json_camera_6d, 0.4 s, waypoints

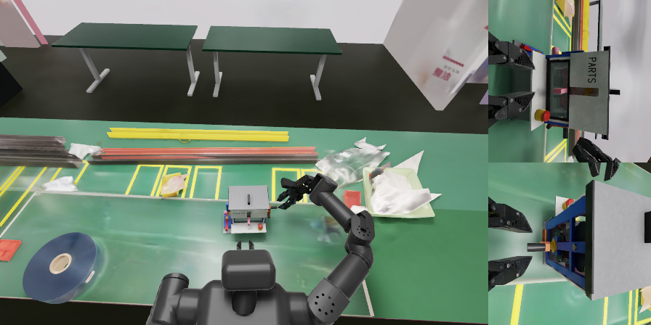R 201 226 1278, -51 56 65, -4 -77 64, 40. L 5 411 1176, -3 -59 81, 100 -3 2, 40. Camera 1324, 1 -64 -77
{"right": {"position": [0.201, 0.226, 1.278], "rotation": [-0.860, -0.300, -0.412, -0.037, -0.770, 0.637], "gripper": 0.040}, "left": {"position": [0.005, 0.411, 1.176], "rotation": [-0.019, -0.806, -0.592, 0.999, -0.035, 0.016], "gripper": 0.040}}

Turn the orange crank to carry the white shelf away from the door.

{"right": {"position": [0.181, 0.255, 1.312], "rotation": [-0.862, -0.298, -0.410, -0.037, -0.770, 0.637], "gripper": 0.041}, "left": {"position": [0.005, 0.411, 1.176], "rotation": [-0.019, -0.806, -0.592, 0.999, -0.035, 0.016], "gripper": 0.040}}
